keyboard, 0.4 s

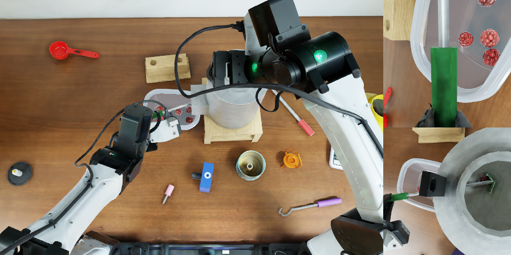R 79 575 329, -37 85 39, 93 32 19, 95. L -131 778 309, 2 70 71, 25 68 -69, 14. Camera 898, -1 94 35, 100 1 0

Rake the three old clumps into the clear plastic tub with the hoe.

R> x1 L> a8 s2 e1 x14
